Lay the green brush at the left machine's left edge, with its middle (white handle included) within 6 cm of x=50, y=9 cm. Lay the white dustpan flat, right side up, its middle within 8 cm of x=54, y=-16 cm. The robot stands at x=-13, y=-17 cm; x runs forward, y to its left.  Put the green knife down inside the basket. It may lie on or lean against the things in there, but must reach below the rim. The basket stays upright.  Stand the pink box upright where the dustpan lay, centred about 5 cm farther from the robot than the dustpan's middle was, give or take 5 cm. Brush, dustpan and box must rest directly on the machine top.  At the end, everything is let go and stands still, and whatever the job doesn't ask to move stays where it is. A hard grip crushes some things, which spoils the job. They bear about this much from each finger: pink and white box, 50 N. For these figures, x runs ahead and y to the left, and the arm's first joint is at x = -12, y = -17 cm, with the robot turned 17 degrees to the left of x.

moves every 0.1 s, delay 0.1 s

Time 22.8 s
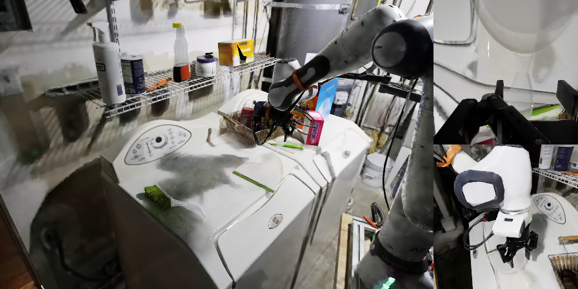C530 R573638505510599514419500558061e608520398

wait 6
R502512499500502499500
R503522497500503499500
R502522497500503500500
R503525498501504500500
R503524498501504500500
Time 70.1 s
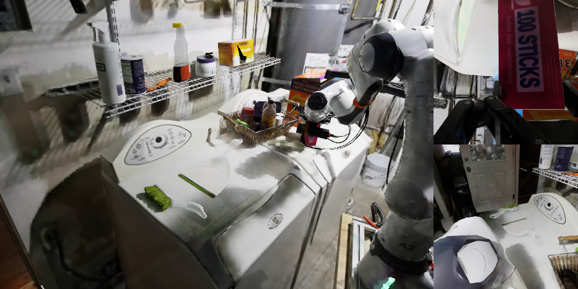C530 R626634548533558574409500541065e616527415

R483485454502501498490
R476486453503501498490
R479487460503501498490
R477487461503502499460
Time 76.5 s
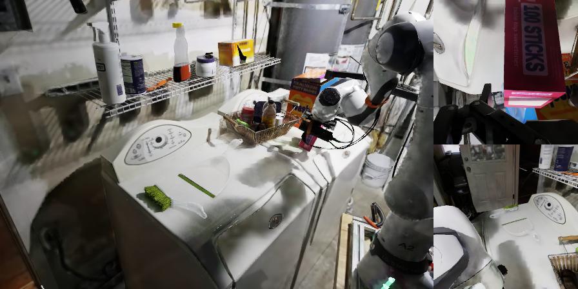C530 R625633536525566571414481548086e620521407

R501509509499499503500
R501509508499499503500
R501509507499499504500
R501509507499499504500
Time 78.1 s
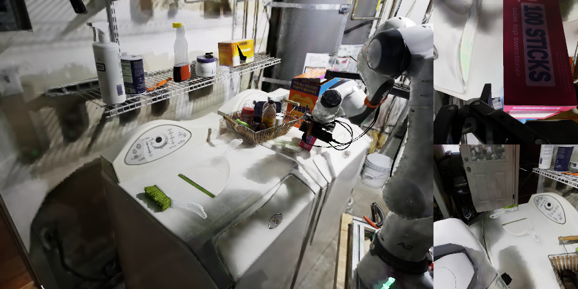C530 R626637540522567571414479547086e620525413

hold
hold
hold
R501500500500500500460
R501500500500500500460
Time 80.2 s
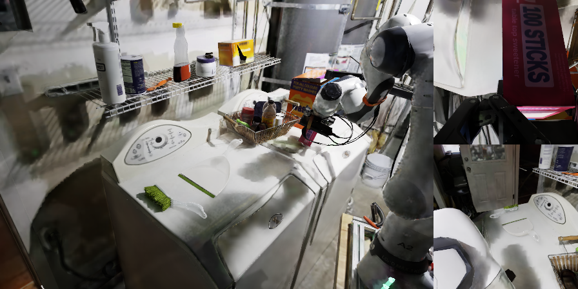C530 R625629542522567571414478547057e620523410

R474474465498500496490
R471485461497501494490
R470490459497501494490
R471493460497501493490
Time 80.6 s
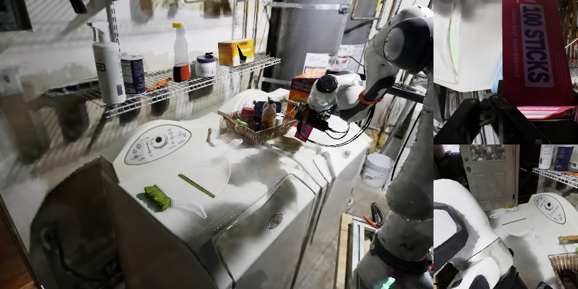C530 R616623537522567571413480546057e622519401

R470494459497501493490
R469493460497502493490
R471493461497502493490
R470493462496501493490
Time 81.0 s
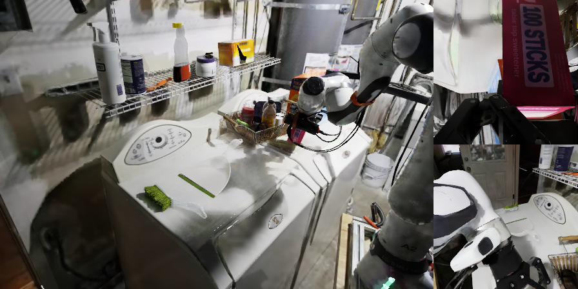C530 R604624528525567570413484546057e621517396

R470494462496501493490
R472495463496501493490
R471496464496501493490
R470496464496501492490
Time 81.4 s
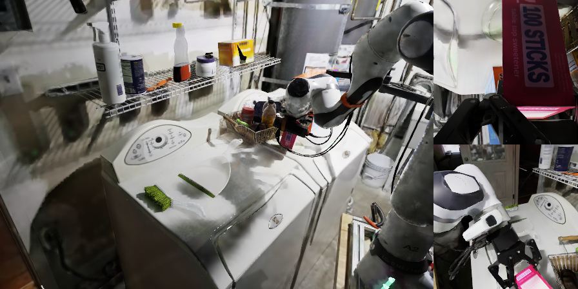C530 R592624520527568568412488547057e620516392

R471496466496501492490
R470497466496501492490
R469497467496501493490
R471498469496501493490
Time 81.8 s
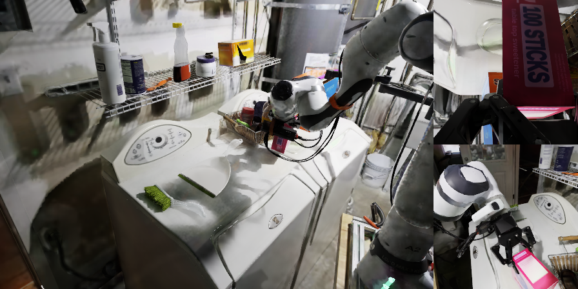C530 R580625513530568567412493547057e617516390

R469499471496501494490
R467499474496501494490
R467500477497501495490
R465504480497501495490
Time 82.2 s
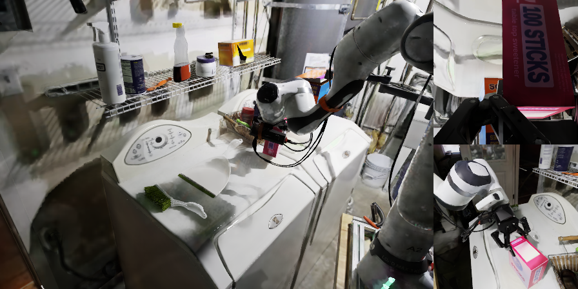C530 R568625505532568566412496547057e614516389

R464508481498502496490
R466509483498502496490
R475517487499503496490
R484522491499503497490
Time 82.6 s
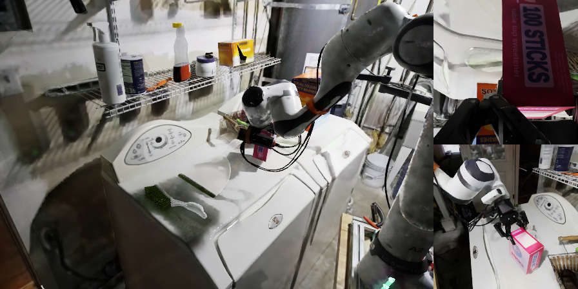C530 R556628499532568566411497545057e609517390

R492525494499503497490
R497520496499503497490
R499516498500503497490
R500512499500502498490
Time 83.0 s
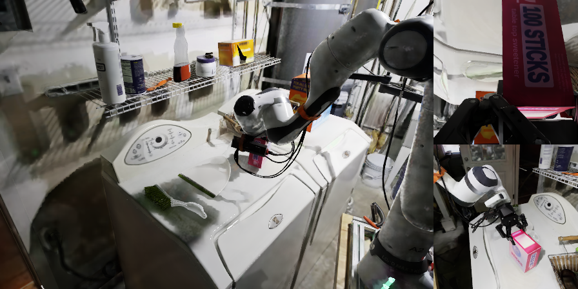C530 R553635498533569565411499546057e604520393

R501509500
R502506500
R501505500
R501505500
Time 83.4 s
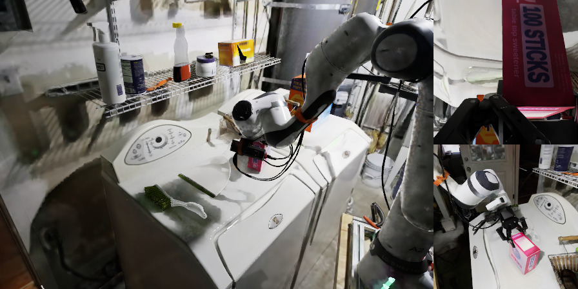C530 R553639498534569564412499548057e602521395

R501503500
R501504500
R500505500
R500504499
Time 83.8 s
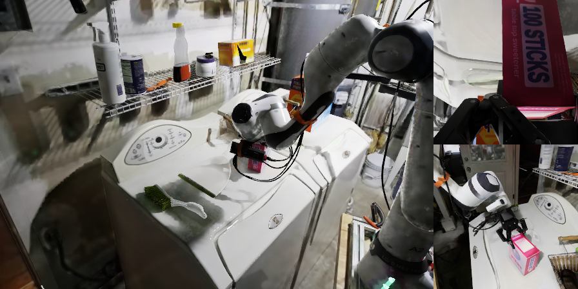C530 R553641498535568564412500548057e601521396

R501504499
R501503499
R501503499
R501503499
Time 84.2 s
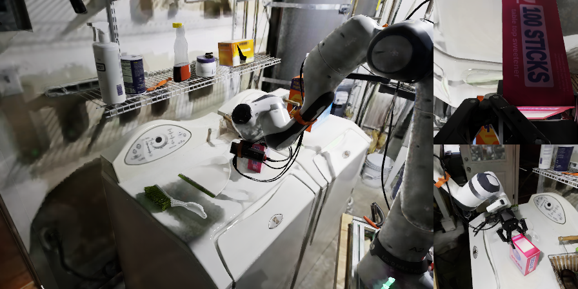C530 R553641498534568565412499548057e600522396

R501503499
R501503499
R501503499
R501503499
R501502499499500499528
R501502499499500499528
R498492493499500499528
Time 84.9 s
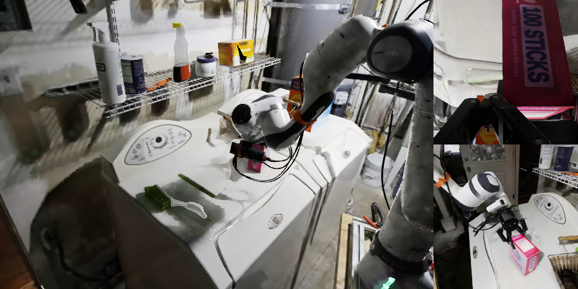C530 R553641498535568565412499548061e600522396

R495479487500500499521
R490462480500501500513
R490449474
R492445472
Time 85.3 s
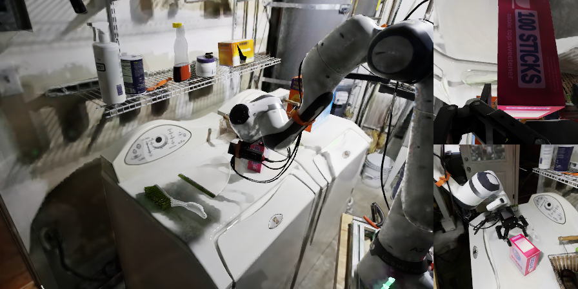C530 R550639496534568565412499548086e600521395

R496447473
R502461479
R507475485
R510485489498500498500
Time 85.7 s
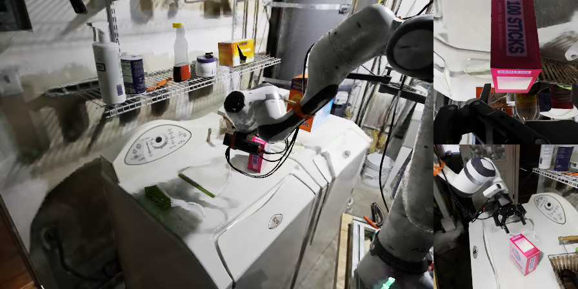C530 R545628491534568565412498548086e604518390

R512490490498500497500
R511491491498500497500
R511490491
R509490492
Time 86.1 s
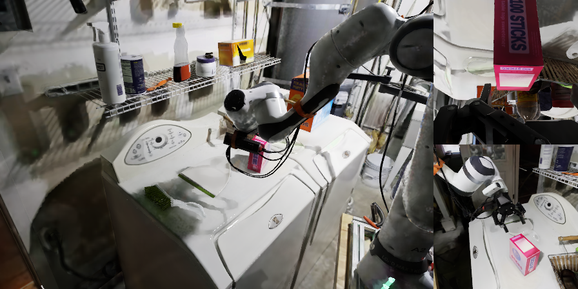C530 R546627490535568565412499548086e605518389

R506492494
R504495496
R502499499
hold
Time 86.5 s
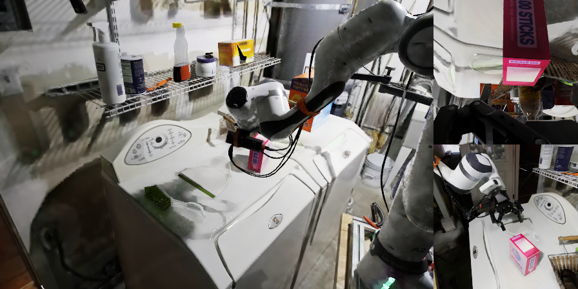C530 R548624488535568564412501548086e607517387

R500502502
R498502502
R498502502
R497502502
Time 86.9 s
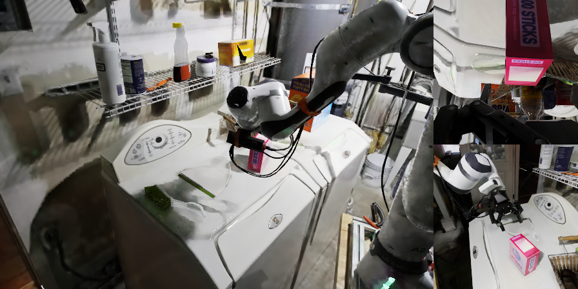C530 R549624488536568564412501548086e608516387

R497502502
R497502502
R498502502
R498502502
R498502502
R497501502
R497500502
R498500502
hold
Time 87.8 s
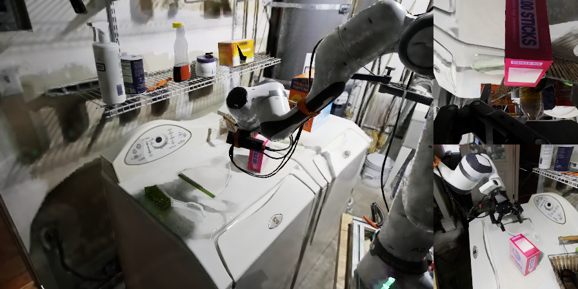C530 R548625488536568564412501548086e607517387

hold
hold
hold
hold
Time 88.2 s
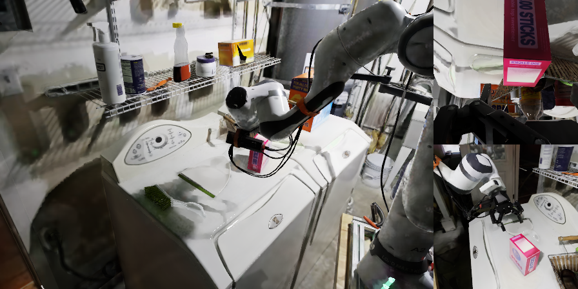C530 R548625488536568564412501548086e607517387

hold
hold
hold
hold
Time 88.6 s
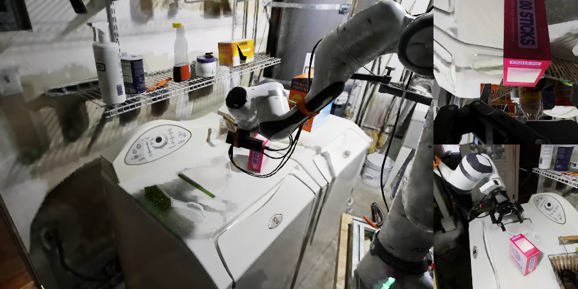C530 R548625488536568564412501548086e607517387

hold
hold
hold
hold
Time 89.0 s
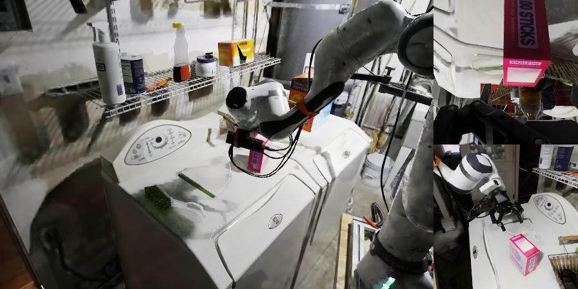C530 R548625488536568564412501548086e607517387

done
